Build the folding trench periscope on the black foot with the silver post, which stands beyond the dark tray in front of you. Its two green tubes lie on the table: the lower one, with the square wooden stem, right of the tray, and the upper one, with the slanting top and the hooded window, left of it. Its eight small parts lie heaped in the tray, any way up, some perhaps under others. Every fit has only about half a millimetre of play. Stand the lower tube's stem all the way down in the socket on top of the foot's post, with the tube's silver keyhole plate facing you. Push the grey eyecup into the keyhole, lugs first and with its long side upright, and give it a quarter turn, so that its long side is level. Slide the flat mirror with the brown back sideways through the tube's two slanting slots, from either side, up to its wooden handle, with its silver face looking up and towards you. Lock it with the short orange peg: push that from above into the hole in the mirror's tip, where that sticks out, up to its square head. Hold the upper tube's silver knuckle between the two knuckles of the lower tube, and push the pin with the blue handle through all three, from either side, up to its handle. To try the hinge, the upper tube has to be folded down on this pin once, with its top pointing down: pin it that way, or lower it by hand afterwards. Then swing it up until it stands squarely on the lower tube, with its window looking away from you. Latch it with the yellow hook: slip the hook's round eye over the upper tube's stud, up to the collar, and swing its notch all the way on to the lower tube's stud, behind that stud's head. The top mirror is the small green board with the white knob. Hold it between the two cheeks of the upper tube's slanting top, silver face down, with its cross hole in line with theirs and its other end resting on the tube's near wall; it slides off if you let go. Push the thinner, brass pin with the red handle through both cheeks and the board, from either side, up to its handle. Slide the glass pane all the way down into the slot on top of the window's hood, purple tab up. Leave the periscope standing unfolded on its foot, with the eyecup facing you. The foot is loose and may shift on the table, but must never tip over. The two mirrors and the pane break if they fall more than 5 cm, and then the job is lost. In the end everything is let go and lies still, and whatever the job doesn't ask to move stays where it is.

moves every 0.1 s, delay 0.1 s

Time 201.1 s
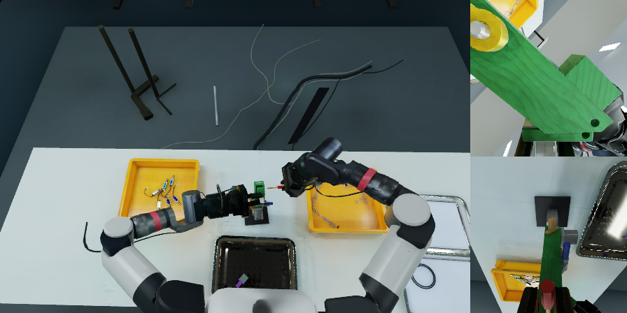C563 R540752345466594499508502400011e606681299 L522752334597511521493428570014e412715288

L498499498
L499498498
L499498497
L499498498
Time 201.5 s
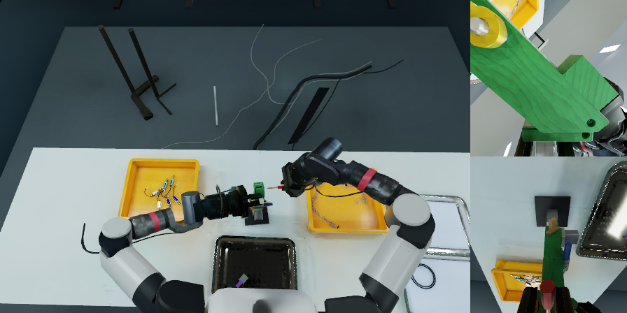C563 R540752345466594499508502400011e606681299 L522752333597512522493429570014e411715288

L499499499
L499499500
hold
hold
hold
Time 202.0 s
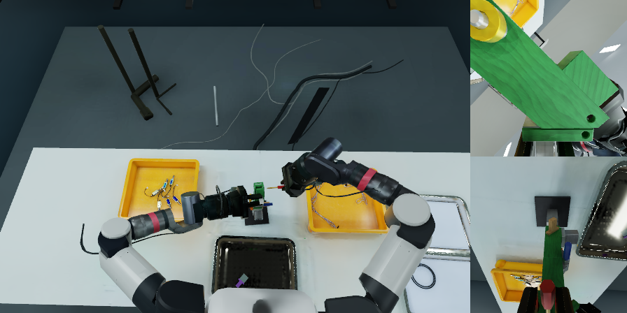C563 R540752345466594499508502400011e606681299 L522752333597512522493429570014e411714287

hold
hold
L499499500496499501490
L499497500492497502490
L500496499491495503490
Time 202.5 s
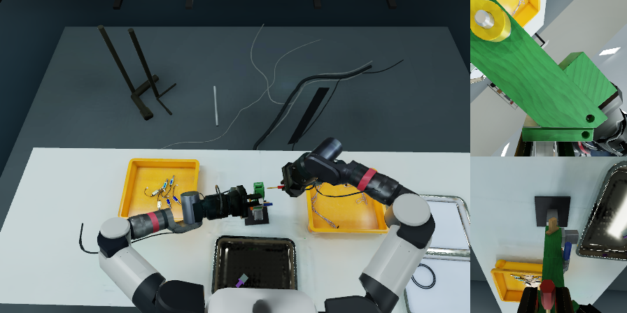C563 R540752345466594499508502400011e606681299 L522751333596514523493431572014e410713287

L501497499492495504490
L501498500495497502490
hold
L501500500
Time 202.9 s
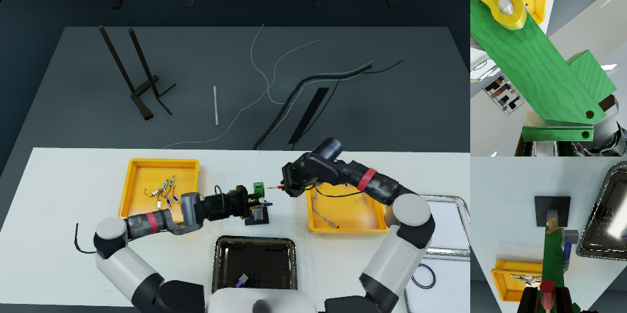C563 R540752345466594499508502400011e606681299 L522751333594520526491438578014e409711287

L501501501
hold
hold
hold
hold
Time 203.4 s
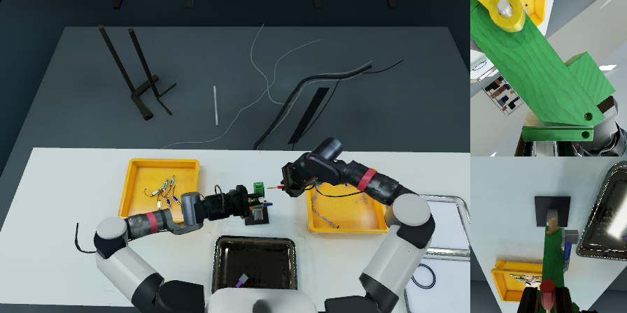C563 R540752345466594499508502400011e606681299 L522751333594520526491438578014e409711287

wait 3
L501500500
L501501501
L501501501
L501500500500501499490
L501500500501502498490
L500501501501503498490
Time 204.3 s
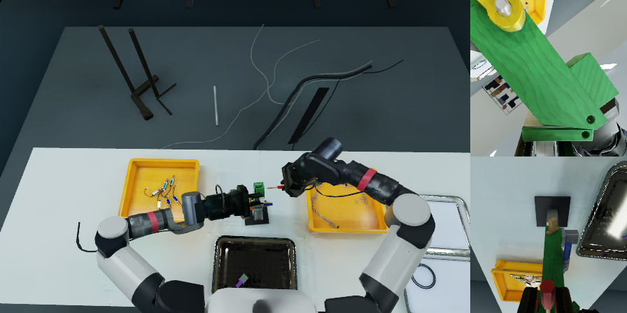C563 R540752345466594499508502400011e606681299 L522751333595518525491438578014e410711288

L499501500500503497490
L499500501500503497490
L499501501500503497490
L499501501501503498490
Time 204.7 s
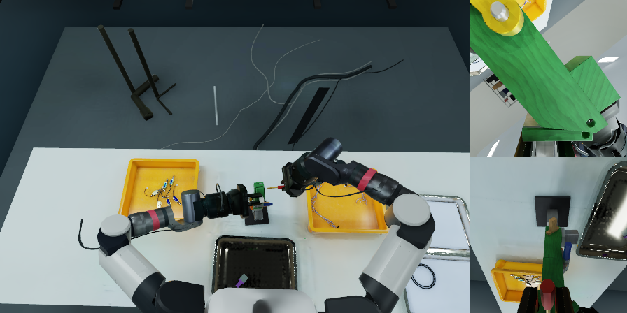C563 R540752345466594499508502400011e606681299 L522751334597514521492438578014e411711289

L499502501500502498490
hold
hold
hold
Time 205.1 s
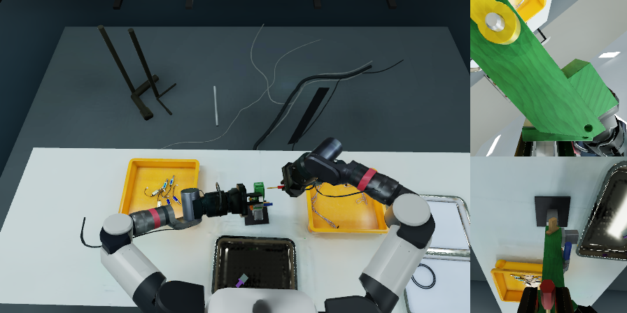C563 R540752345466594499508502400011e606681299 L522751334597512519493438578014e412712290

hold
L500501500501500501490
L500502501
L500503502504501501490
L500504503507501501490
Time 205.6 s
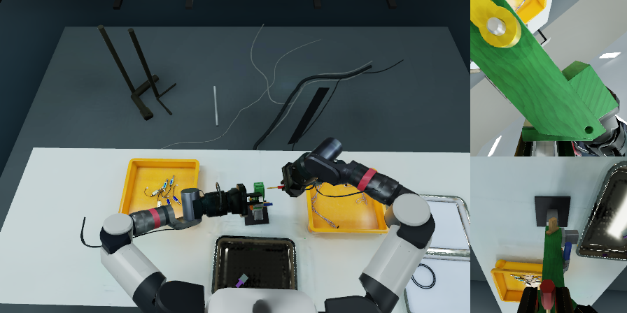C563 R540752345466594499508502400011e606681299 L522752334597513519493437577014e412712290

L499505503507500500490
L499504502506499500490
L500503502504499500490
L500502502503500500490
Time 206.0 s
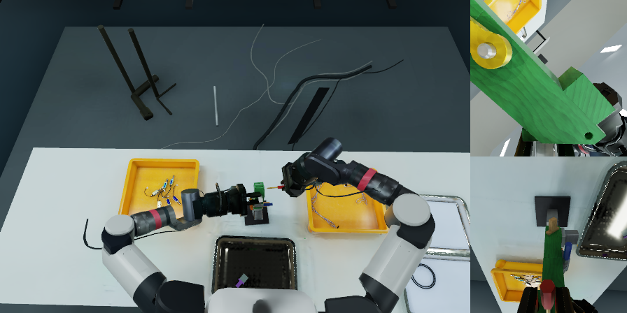C563 R540752345466594499508502400011e606681299 L522754335597511520494430571014e413714290

hold
hold
hold
hold
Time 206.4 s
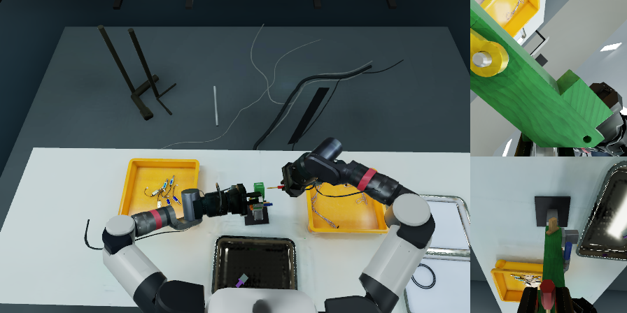C563 R540752345466594499508502400011e606681299 L522754335597511520494429570014e413715290

R498500501
R496500502
R496500501
R496500500
R496500500
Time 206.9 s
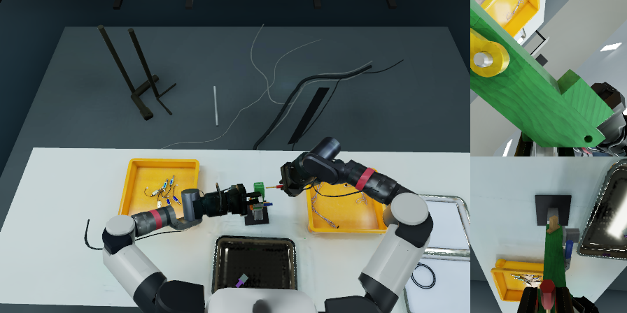C563 R539752345466594499508502400011e605681300 L521754335597511520494429570014e413715290

R495500500
R495500500
R495500500e499506502
R498500500e500506501
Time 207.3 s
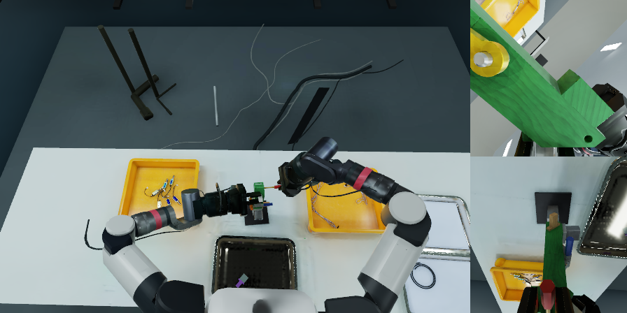C563 R537752345466594499508502400011e604682301 L521754335597511520494429570014e413715290

hold
hold
hold
R498500500499501500490
R497500500
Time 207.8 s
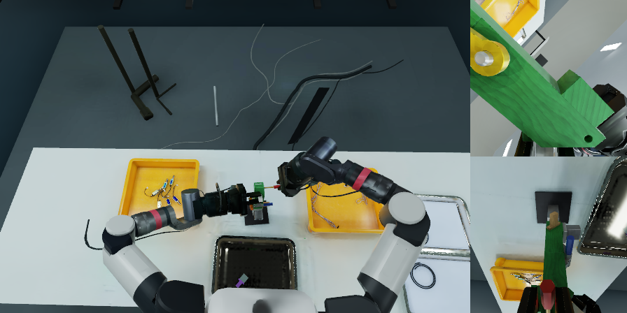C563 R537752345466594499508502400011e604683301 L521754335597511520494429570014e413715290

R495500499
R495499499
R493499500
R491499500
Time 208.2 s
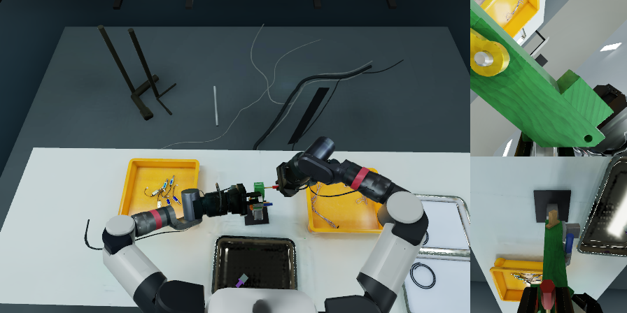C563 R535752345466594498507501400011e603683302 L521754335597511520494429570014e413715290

R491500500
R491500500
R491500500
R491500500
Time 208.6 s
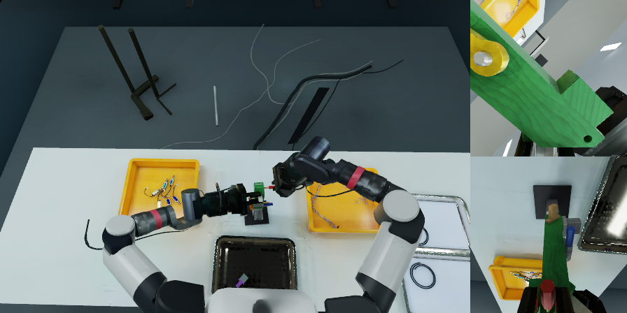C563 R532752345466594498508501400011e601683303 L521754335597511520494429570014e413715290

R492500500
R492500500
R494500500
R496500500
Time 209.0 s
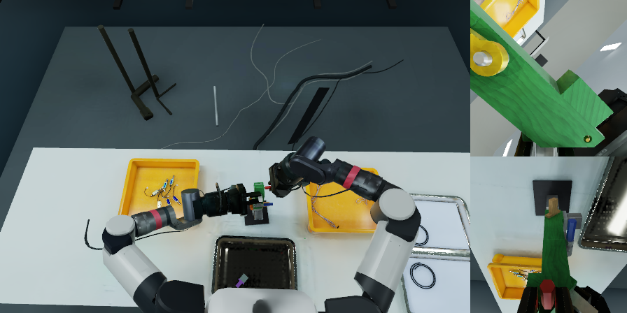C563 R529752344466594498508501400011e599683304 L521754335597511520494429570014e413715290

R497500500
R496500500
R497500501
R498500500
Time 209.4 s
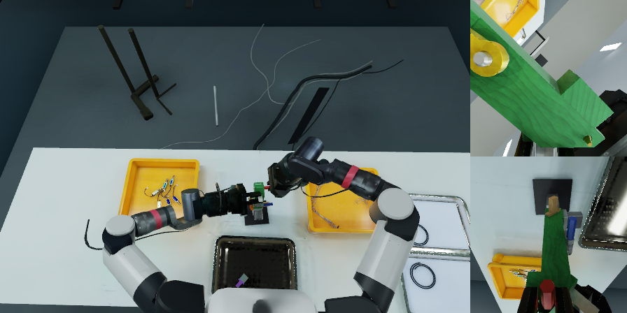C563 R528752344467594498507501400011e598683304 L521754336597511520494429570014e413715290

R498500500
R498500500
R498500500
R498500500
R498500500
R498499500
R499500500500500500514 L500500499500500500514
R500500501500500500509 L500500499500500500509
R500500501500500500507 L500500500500500500507
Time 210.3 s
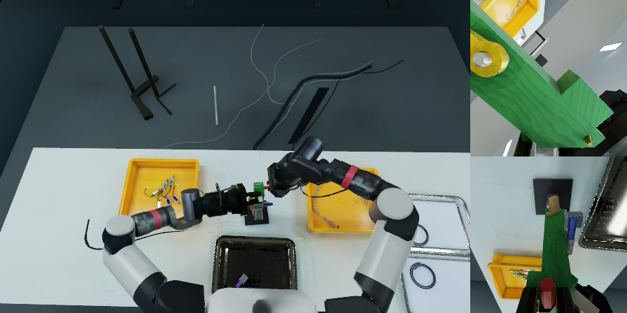C563 R527752345467594499507501400017e598683304 L521754335597511520494429570019e413715289

hold
R511488500 L484494497
R521475500500498499500 L469489494
R541478498502496498500 L472478496
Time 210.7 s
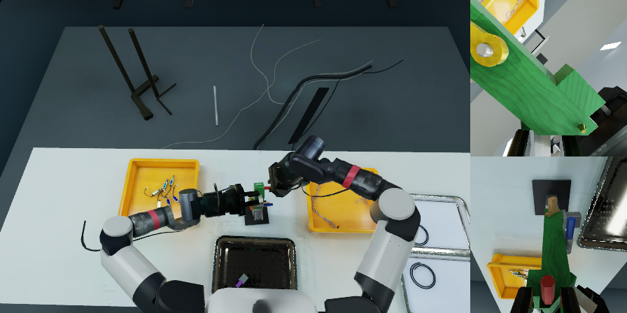C563 R530749344467594498508501400020e600682303 L518752334597511520494429570023e411712288

R555490493503494497500 L483467497
R541516473503493495520 L492469498
R516534455504492495520 L495479500
R499544444503489494512 L498490500
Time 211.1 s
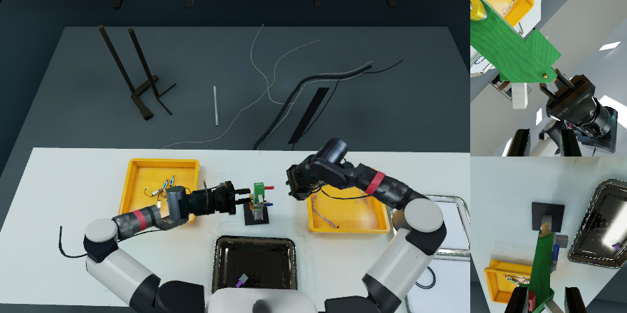C563 R545749337472596500518505402033e611679296 L511742333597511520494429570023e405703284

R495543446503489494500 L499496501
R489543447503488494500
R487544447503487493500
R485543447503486493500
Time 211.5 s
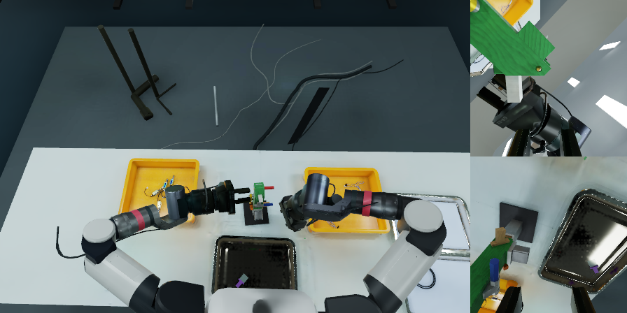C563 R541767316480598502533509406039e612683296 L511741333597511520494429570023e405702284

R484543447502486493500e473532520
R482543447502486493500e464539522
R480543447501486493500
R479542448501486493500
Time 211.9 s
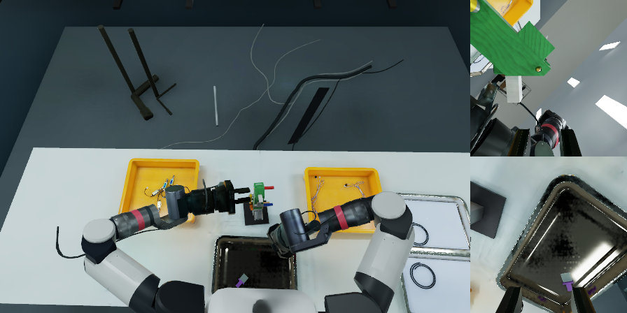C563 R534784296489599504551509415039e599695303 L511741333597511520494429570023e404702284

R477542449501487493500
R473541450500488493500
R469540453500489494500
R459531467501491495500
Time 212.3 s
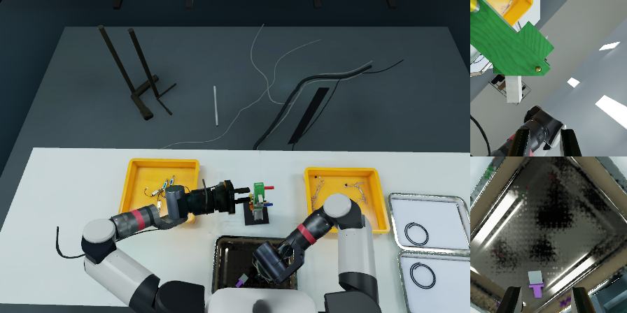C563 R521803274499600504568504426039e572714306 L511741333597511520494429570023e404702284

R452522479501492496500
R456517492501494497500e448508486
R464517498500496498500e461505487
R482517503
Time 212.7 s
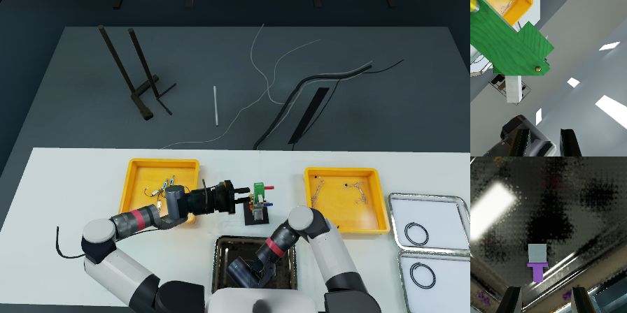C563 R505810268503600505574501433039e553722302 L511741333597511520494429570023e404702284

R496517501
R503511501
R501504500
R501501500
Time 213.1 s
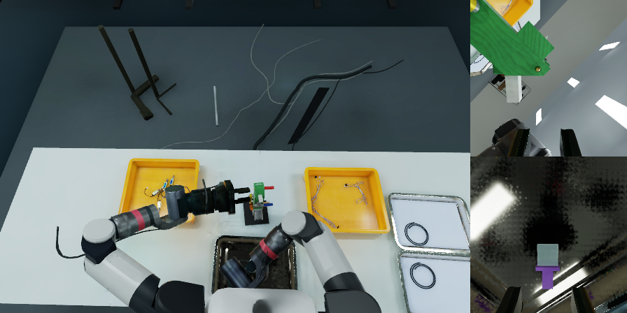C563 R503815269504600505574501433039e548724299 L511741333597511520494429570023e404702284

R501500500
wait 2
R501504502
R502508503
R502512503
R502514502e508516494
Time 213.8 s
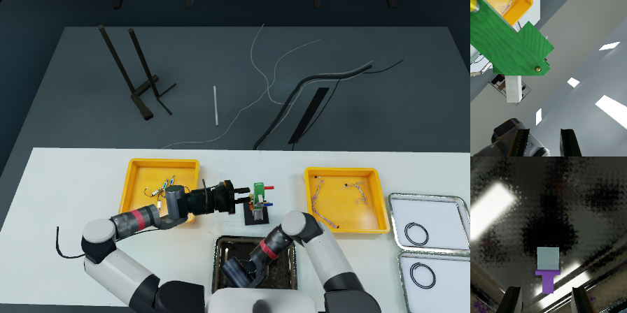C563 R503817270504600505574501433039e549725299 L511741333597511520494429570023e404702284

R501515501e510519492
R501516500
R500515501
R501514500
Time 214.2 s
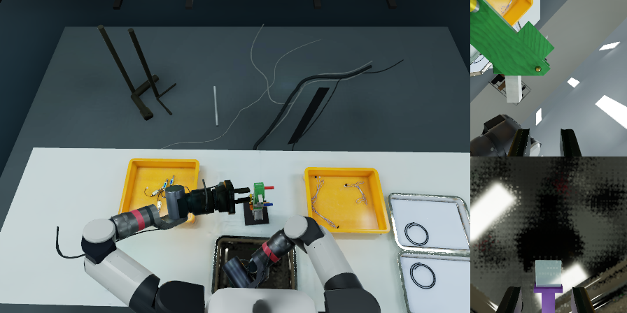C563 R503823270504600505574501433039e551731296 L511741333597511520494429570023e404702284

R500510500e509516492
R500507500e510516491
R500504499500502501461
R500501501500501501461
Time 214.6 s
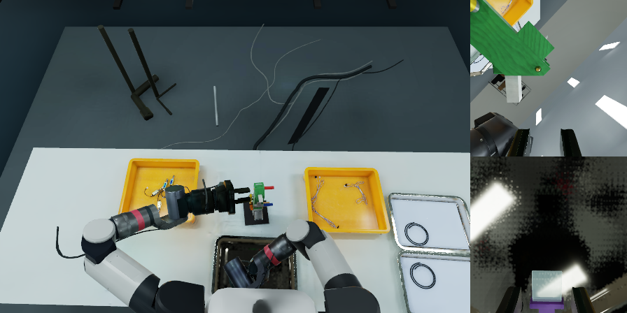C563 R503827270503600505575501433033e553735293 L511741333597511520494429570023e404702284

R500500500500500500474
R500500500500500500476
R500500500500500500476
R500500500500500500476
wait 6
R501484501500501501490 L499507496489499500500
R501468503 L499515492477497499500
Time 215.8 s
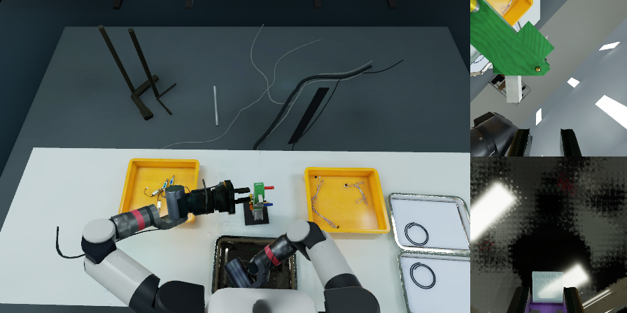C563 R504826270503600505574502433025e556735294 L511741333597512520493431572023e404702284

R506458522496509511490 L498521488464494498500
R512456539493516520490 L498523486455492497500
R520461553490521524490 L498523487453490497500
R518465550487522527490 L498521489454489497500
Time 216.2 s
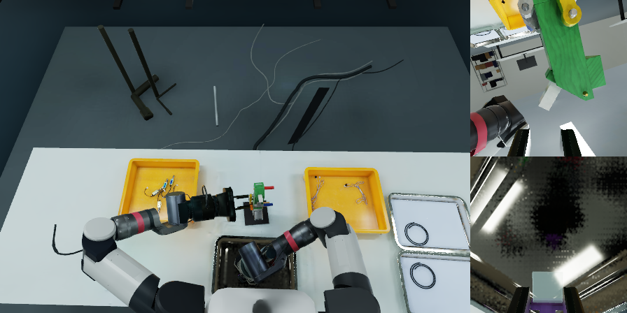C563 R507811280483599498562509422025e574726301 L510749329596520521483480597023e404700284

R521470550485522525490 L498519489454488496500
R520472547485520523490 L498518490454487496500
R517476542488516517490 L498518490453486496500
R514481535490511511490e523483492 L498517490454485496500
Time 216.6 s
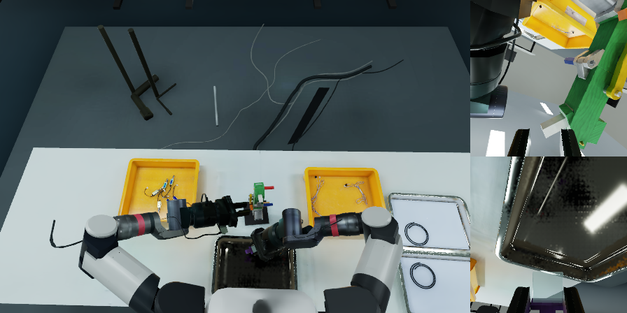C563 R514798298449585488535508407025e604716297 L509757325593529522466547581023e405697285

R508486524494506507490e511491496 L499516489455484496500
R506490520497504504490 L499516489455483496500
R502494508499502502490 L499516489456482496500
R502498504 L499516488456480496500
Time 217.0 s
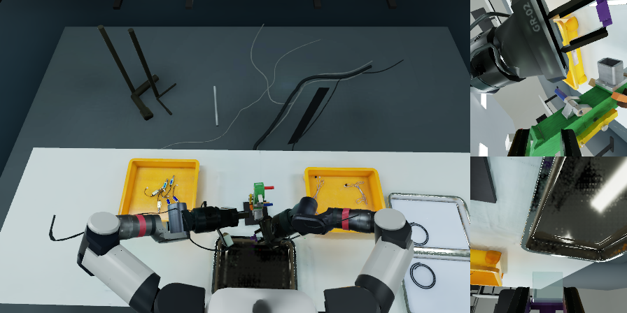C563 R517793307440579486527503404025e610713295 L508763321589539522456587523023e406695286

L499515487456479496500
L498515486456478496500
L498515486458477496500e492516488
L497515485458475495500e497507496
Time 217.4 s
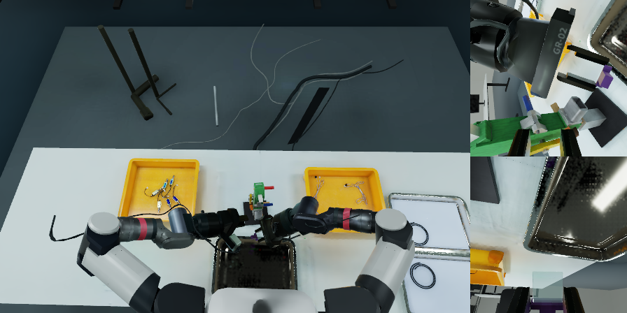C563 R517793307440579486526503404025e610713295 L507770316584550521468577445023e406695287

L496514483458473495500
Re501506497 L496515481456471496500
Re501506497 L497516479458471496500
L498516479464475497500e501506501
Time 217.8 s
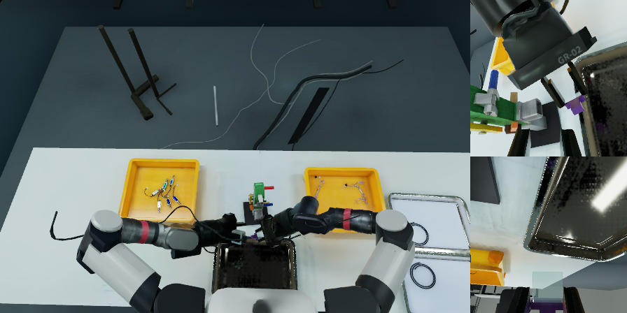C563 R518793307440579486526503404025e610713294 L506775310580556522498539408023e407695288

L502515483472480497500e500514499
L506515486477483497500
L509514493488491499500
L511511499497498500500
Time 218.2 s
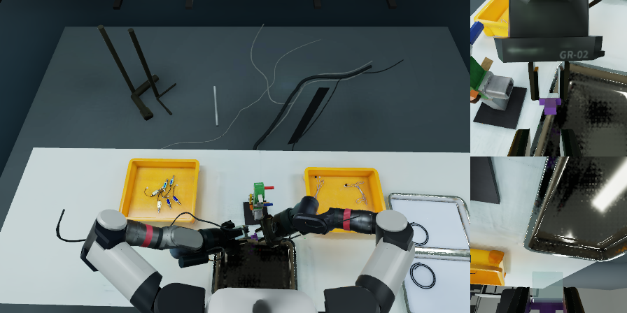C563 R518793307440579486526503404025e611714294 L507781304576561522526502403023e408698289

L507507502e502513501
L502504501e498509497
hold
L499501501
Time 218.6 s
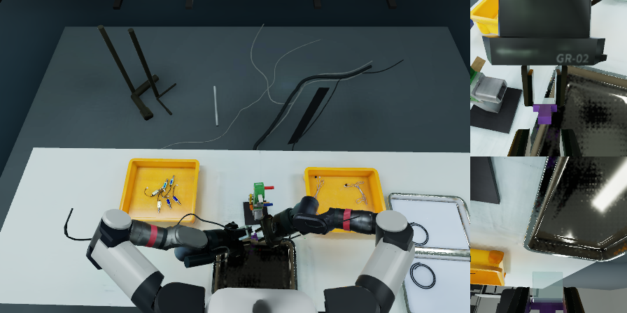C563 R518793307440579486526503404025e611714294 L510783304576562521527501404023e410702290

hold
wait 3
L502504501501501499500
L505506501501501498500
L510509501
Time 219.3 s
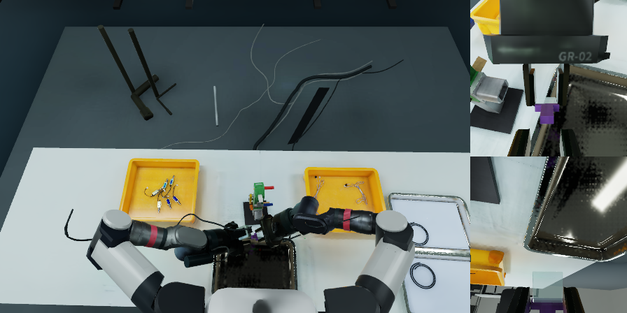C563 R518793307440579486526503404025e611714294 L510784305576561522526502404023e410703290

L513510502
L513509503e508516504
L512508503e507516502
L509506502
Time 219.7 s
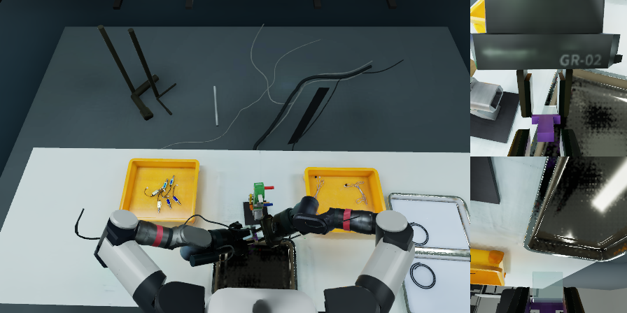C563 R518793307440579486526503404025e611714294 L514787306577561522526502403023e413709292

L507504501
L504502501500500500477
L502501500500500500477
L501500500500500500487
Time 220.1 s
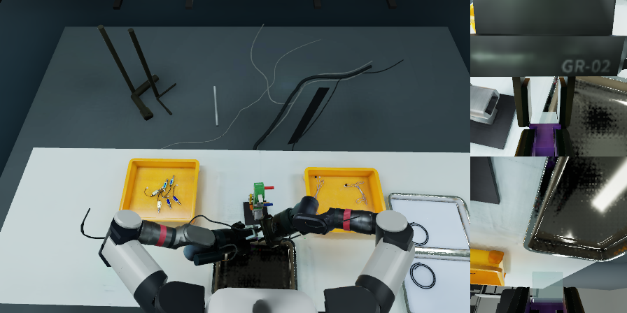C563 R518793307440579486526503404025e611714294 L516789306577560522526501403013e414711292

L501500500500500500487
L501500500500500500488
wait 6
R500500500500500500514
R500500500500500500509
R500500500500500500508
hold
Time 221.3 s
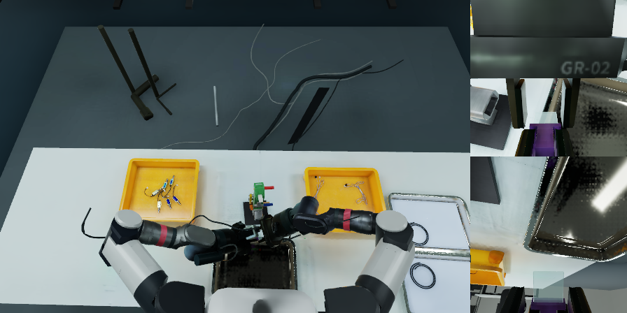C563 R518793307440579486526503404034e611714294 L516789306577560522526501403013e414711292

R506492502 L493493515501494501490
R512484503 L486487529502488502490
R515482504 L477477546503481502490e489484494
R516484502 L470471555503476503490e488480493
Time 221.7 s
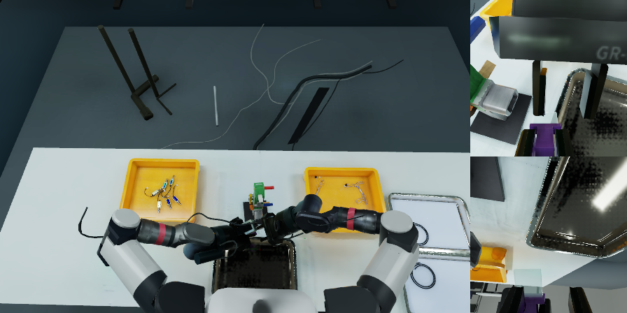C563 R520789308440578486526503403035e613711293 L513785314573561531537503407013e413708292

R511486504 L470464552502476502490
R508490503e507499494 L469461550502476502490
R504495502e504504495 L469458548500474501490
R502500501 L469456545498473500490
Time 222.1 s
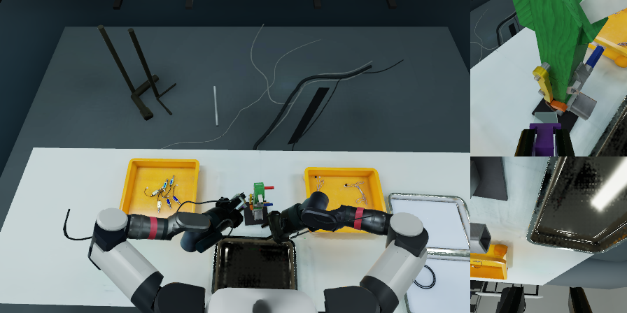C563 R524784309440578486526503404035e616709291 L500772335554563555568506426013e410698291

L472452542496472500490
L475449540494470499490
L492446534487467498490e524474518
L506447529480464497490e539477528
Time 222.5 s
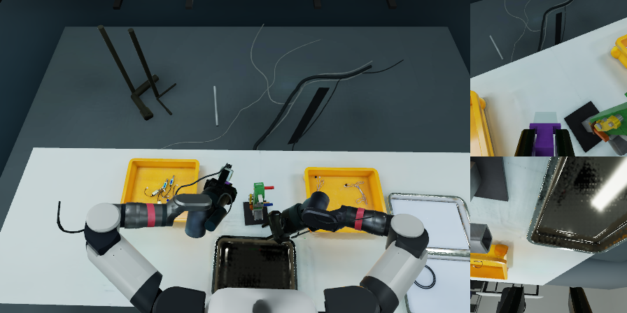C563 R524784309440579486526503404035e617709290 L488754352527570566592501462014e414686294

L536454511474471495490
L555460498472477495490
Re501507497 L562470486474488496490
Re501507496 L558476481477494496490e560505520
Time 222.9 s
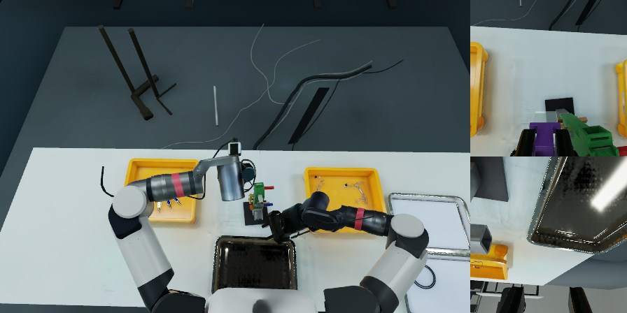C563 R524784309440579486526503404035e617709290 L502739354508591542600491502013e435679305

L543492483482497497490e544515514
L532506485486499498490
L514515493493500500490
L505515498
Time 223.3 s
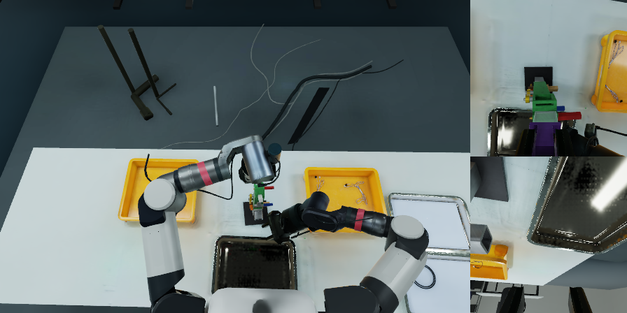C563 R524784309440579486526503404035e617711290 L518736348509598520599489508013e452681310

L499511501
L499505499
hold
hold
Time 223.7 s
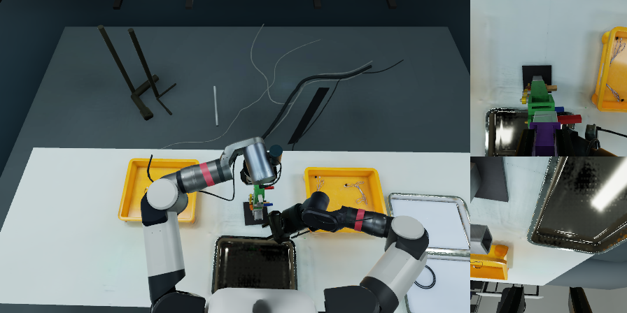C563 R524784309440579486526503403035e617711290 L518740347509598519599489507013e453683311

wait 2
L499502500
L497504500499501500490
L498505500
L499505500
L500504500
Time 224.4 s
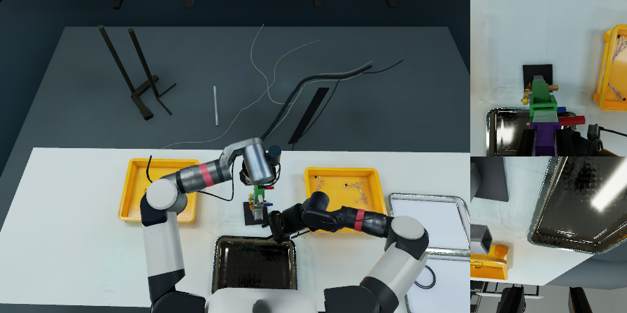C563 R524784309440579486526503403035e617711289 L518741347510598518599489507013e453684311

L500503500
hold
Le500506501
Le500506501
